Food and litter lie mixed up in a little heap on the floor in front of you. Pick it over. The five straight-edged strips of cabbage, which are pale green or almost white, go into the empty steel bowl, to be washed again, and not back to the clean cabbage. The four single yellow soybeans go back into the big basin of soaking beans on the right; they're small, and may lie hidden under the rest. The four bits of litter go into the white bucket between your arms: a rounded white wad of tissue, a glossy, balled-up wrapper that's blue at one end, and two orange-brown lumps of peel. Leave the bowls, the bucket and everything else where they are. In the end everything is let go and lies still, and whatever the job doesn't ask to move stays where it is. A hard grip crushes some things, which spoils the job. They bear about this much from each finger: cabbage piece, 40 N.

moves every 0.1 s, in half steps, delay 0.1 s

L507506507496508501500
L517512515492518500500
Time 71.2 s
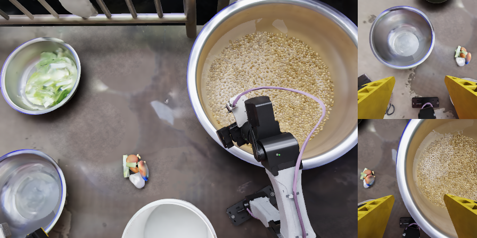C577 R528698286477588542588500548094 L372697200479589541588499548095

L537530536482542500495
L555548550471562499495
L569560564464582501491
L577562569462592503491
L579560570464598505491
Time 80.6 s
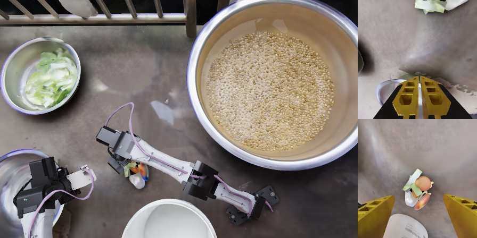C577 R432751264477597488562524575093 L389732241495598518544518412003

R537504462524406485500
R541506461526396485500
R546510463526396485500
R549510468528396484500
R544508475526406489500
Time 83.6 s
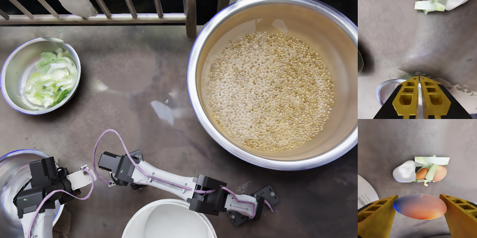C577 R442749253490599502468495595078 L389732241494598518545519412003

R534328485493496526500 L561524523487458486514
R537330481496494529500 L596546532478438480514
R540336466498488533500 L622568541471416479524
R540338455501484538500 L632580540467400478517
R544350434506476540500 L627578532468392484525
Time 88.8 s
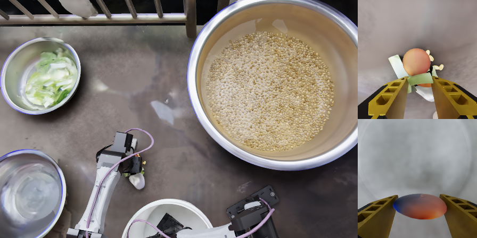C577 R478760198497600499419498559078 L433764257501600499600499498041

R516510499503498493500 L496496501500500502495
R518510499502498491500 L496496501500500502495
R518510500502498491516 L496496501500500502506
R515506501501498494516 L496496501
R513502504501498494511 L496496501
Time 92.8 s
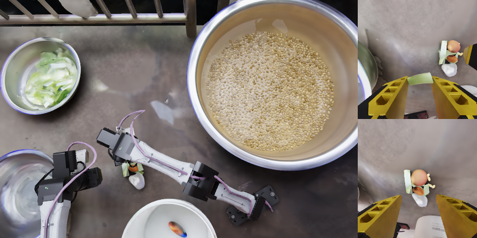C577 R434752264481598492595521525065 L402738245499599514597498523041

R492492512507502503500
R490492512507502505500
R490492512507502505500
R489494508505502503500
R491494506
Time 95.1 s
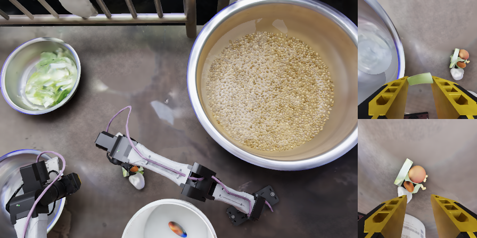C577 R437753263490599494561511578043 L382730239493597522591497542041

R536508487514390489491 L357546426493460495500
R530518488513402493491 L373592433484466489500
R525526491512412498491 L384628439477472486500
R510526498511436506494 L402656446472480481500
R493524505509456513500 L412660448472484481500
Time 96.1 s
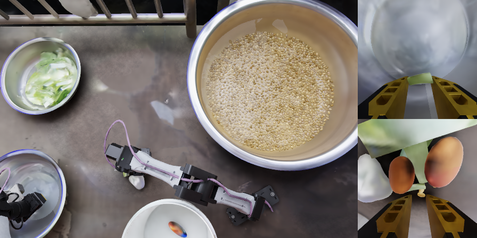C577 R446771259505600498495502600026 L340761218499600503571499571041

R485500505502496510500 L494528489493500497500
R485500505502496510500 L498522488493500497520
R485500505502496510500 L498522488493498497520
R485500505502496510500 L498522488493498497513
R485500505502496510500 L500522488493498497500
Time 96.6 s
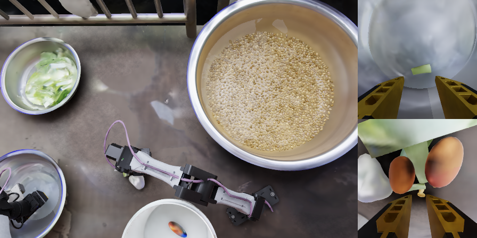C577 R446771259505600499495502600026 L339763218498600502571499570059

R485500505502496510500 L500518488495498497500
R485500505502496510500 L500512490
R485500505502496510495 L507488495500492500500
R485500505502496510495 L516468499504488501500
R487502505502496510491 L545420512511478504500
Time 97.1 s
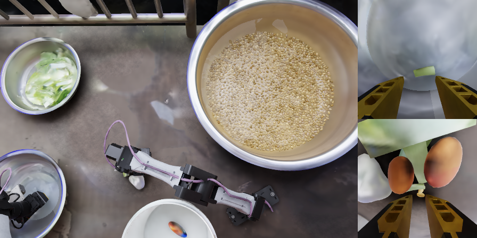C577 R446771260505600499495501600023 L339765217499600501570500571060

R486502503500496510491 L571374521520468506500
R486502501500496510491 L603334535528466509500
R488502500500496508493 L625322543532468508500
R490492502500498508494 L649354542526476499500
R490482502500498510495 L666392537517482493500
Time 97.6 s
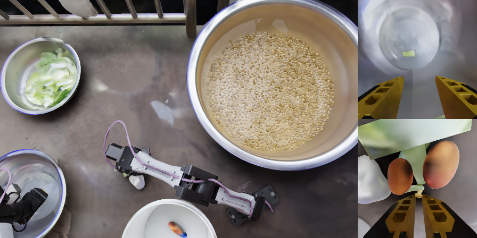C577 R446771260503600500494500600012 L352742223490599513560496580060

R497456505503502514495 L680442534503492485500
R502430510503504518495 L688470533497500484500
R522390520506510521506 L687502529489508486500
R540356529507516525500 L682520526483510487500
R566334544508526529500 L676540523482512489506
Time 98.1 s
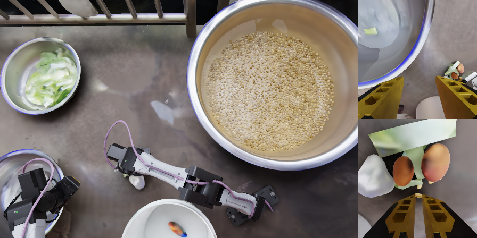C577 R447765261497600503494497600011 L388734233496599514564491576060

R584332555508532529500 L666558525478512492506
R602346555507538525500 L660570528481510496507
R612362552505542524500 L657568531484510499500
R622374550505544524500 L637554534494506501500
R626380549505548524500 L619542538500504500500
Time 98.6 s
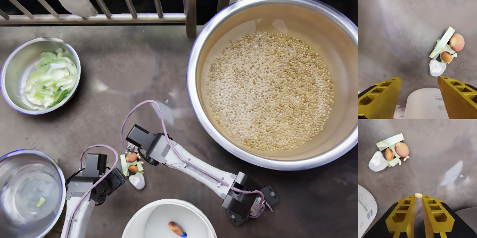C577 R463737273479597514516489598011 L423748239501600499576500565069

R623388547505548526500 L581526529
R615398545507548525500 L551514523504496501500
R600422533504542522500 L525502513504494501500
R587438526501538518500 L514494508
R562458512498528513500 L505492505
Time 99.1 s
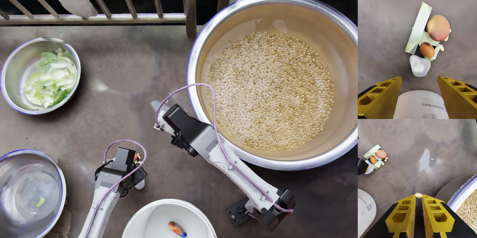C577 R485718286471591529546487588011 L437754243501600499577500563069

R545468503498522511500 L505492503
R527478493498512509500 L505492503
R518480488497508507500 L505492503
R512480488497506507500 L504494501
R510480490499506506500 L504496497
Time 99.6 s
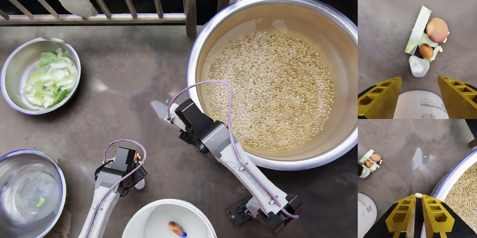C577 R491716288472591532555488583011 L437754244500600500576500564069

R510480490499504506500 L502498498
R510480490499504506500
R510482490
R507488493
R503494495
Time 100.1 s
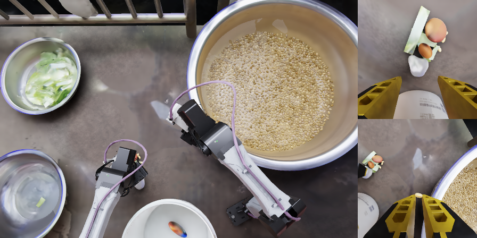C577 R492714287470590532556490582011 L437753244500600500576500565069

hold
hold
hold
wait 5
R512492510502508502500 L503516495
R528486519503514504500 L507534493
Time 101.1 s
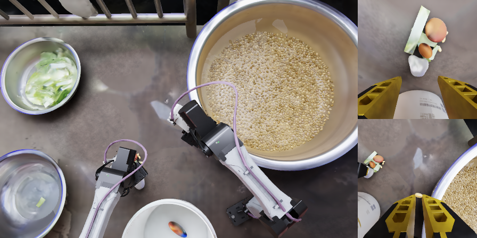C577 R492713287470590531557491582011 L437753244500600500576500565069

R571480541502536510500 L508560490498502500500
R605474557501554516500 L508576490
R629488567497570517500 L506574499
R633512566491574516500 L505570503
R621562558479566508500 L503556506
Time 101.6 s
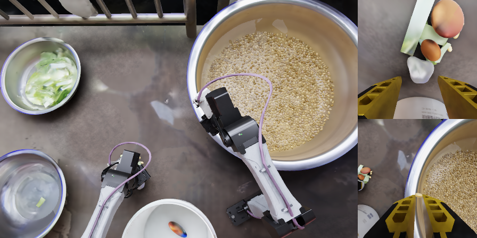C577 R511710297475588541580495559011 L438763241500600498577502564069

R611598556472560501500 L503542504
R593632551467548496500 L502528502
R585652549464542493500 L502520498
R577652542466534490500 L501518496
R573644541469530490500 L501518494
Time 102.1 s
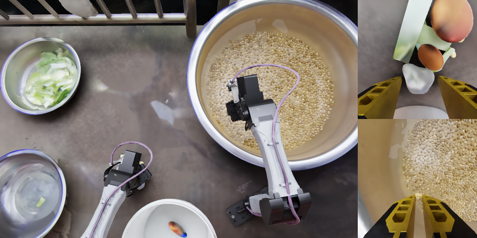C577 R534729307490595529597503525011 L438767243500600500577500564069

R559624533478524490500 L500518492498500500495
R548608525480518490500 L498520492498500500495
R531580514486512491500 L498518492498500500491
R522560510490508492500 L499512496498500500491
R515538503495504493500 L500504500500500500491
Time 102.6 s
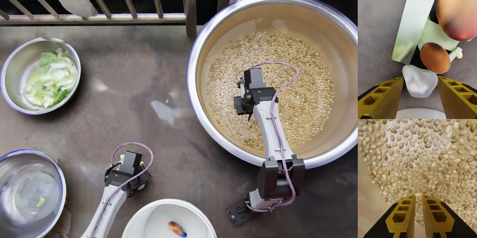C577 R543749312496599516599502511011 L438769242500600499577500564060

R512528500495502493500 L500500500500500500491
R509526494493502493520 L500488500502500500491
R509526492493502495520 L500476498504500499491
R502506489493496495513 L500444498510500498491
R497484486493492495500 L500410500516502497494
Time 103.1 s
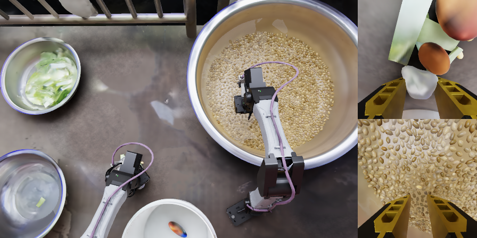C577 R544750313497599517599502510030 L439769242500600500577500564044

R475434476491478498500 L502358500527504495500
R455386470494464499500 L506318497538506495500
R425352460498448502500 L509292494546508493500
R407344439498438502500 L511282492549512492500
R387354414498428502500 L514284489551514492500
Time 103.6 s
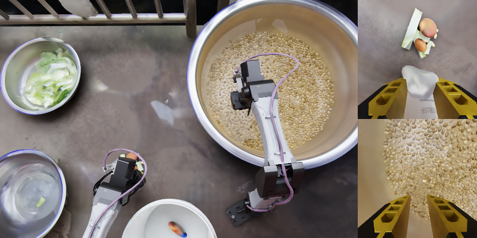C577 R538734314495598518597501524030 L440745241503599517578487561041

R379364401500420502500 L513288483552516494500
R364402390502408498500 L521294471552520496500
R356430387503402493500 L525294462554522496500
R350474387500396488500 L540304441552528496500
R347502395499396484500 L549314425548534497500
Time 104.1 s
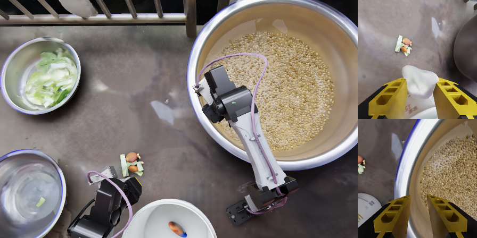C577 R509712299485597518570497571031 L445707238512588547582465545041

R355540406494402479500 L561356405537542501500
R362570417491408475500 L567394393525546503500
R369594426488414472500 L559452397510546510500
R372602431491420473500 L551486407501542514500
R373602435493424477495 L530500433500530512500
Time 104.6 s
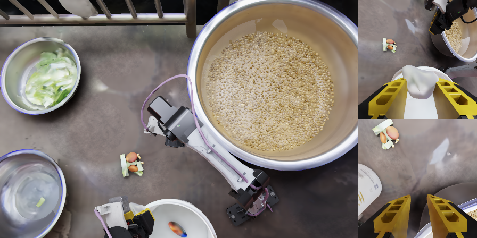C577 R478722279490599503516498599031 L461688220526580554591460514041

R373604435497428482495 L515502452502522510500
R374606437500432488495 L499494474505512505500
R376608437502436491500 L491484485507506503500
R390596446503444495500 L491476494510504498500
R401586454506450499500 L491474494510504498500
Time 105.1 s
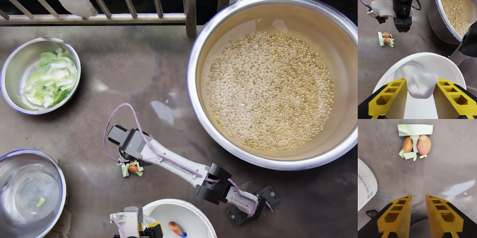C577 R452743266500600498472502596025 L465691213526584547594467506041

R431562469504462501500 L493474495509504496500
R453542479504472501500 L493474495509504496500
R475522488504482499500 L493476497509502496500
R487512494504488499500 L497480496507502497500
R495510495502490498500 L500488500
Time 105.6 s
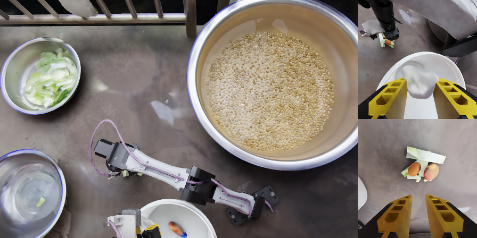C577 R441753261498600500456499590025 L464689212528583549594467503041

R498512492501492496500 L503494504
R500512492499492496500 L503496506
R500512492499494496500 L503496506
R500512492499494496500 L503496506
R501510494499496496500 L505498505
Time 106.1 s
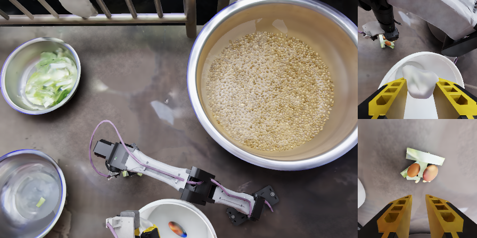C577 R440753261498600500454499589025 L464688211528582550594466502041

R501508496 L505500503
hold
R502496502
R502494500
R502496500
R502496500
R502496500
hold
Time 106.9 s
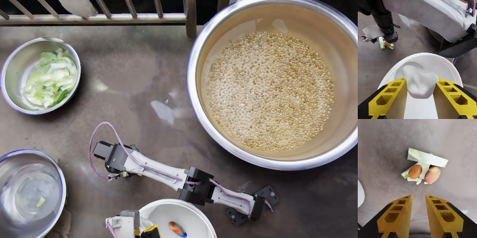C577 R440755260499600500453499588025 L464688212529581551594466502041

hold
hold
hold
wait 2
R504520501500492500500 L506514491495504505500
R509538502500482500500 L512526479490510510500
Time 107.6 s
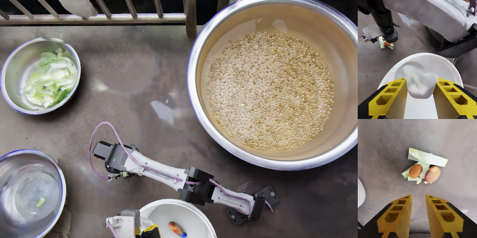C577 R440754260499600500452500588025 L464688212528582550594466502041

R511562504500480500500 L524568457475520527500
R502564508503482506500 L530606435462530544500
R488546512504488511500 L527644421455536554500
R481532516505492515500 L517668417452538558500
R481516516505494515500 L501676422457532551500
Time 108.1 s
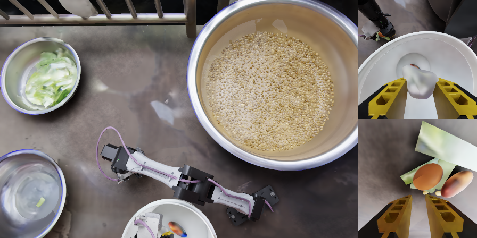C577 R444769259506600498445505583025 L472703204520592533598482491041

R484512513505496513500 L499672431463528542500
R488512511504498509500 L501668441469524528500
R488512511504498509500 L508666447473520518500
R489510508502498508500 L514658455477516507500
R495508507 L518652458480514500500
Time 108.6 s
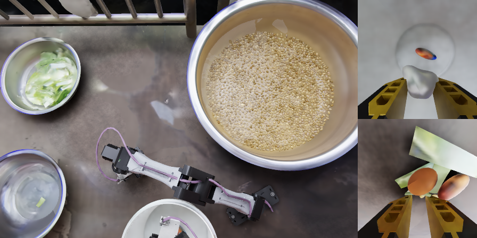C577 R442770260502600500443501582025 L472737192498600510597504477041

R495504507501500504495 L518626468485510497500
R497506505501500504495 L519606474487508494500
R498504502501500504491 L514574479491506494500
R500504502498500502491 L506554480491504496500
R500502502498500502491 L500532482491504498500
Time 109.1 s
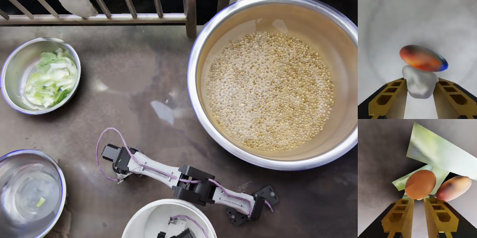C577 R442771260501600501443500582016 L475759188499600504596502473041

R500502500500500502493 L494520481490504502500
R500492502500500502495 L490516480491504504520
R500482502501502504495 L483516477489504506520
R507454505501504506495 L481496477491504506511
R516428509502508508506 L480476479491504506500
